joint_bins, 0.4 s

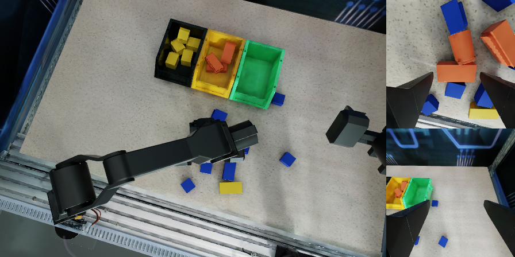R joints 0 70 74 -45 -1 0, 352 -302 289, 75 3 -66, 2 -100 -2, 86. L joints -55 120 91 -60 0 -74, 223 -19 38, 0 0 -100, 33 -95 0, 75. Camera 150 0 750, 19 5 -98, 26 -97 0

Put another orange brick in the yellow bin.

128 128 128 128 128 128 255 128 131 120 139 127 129 162
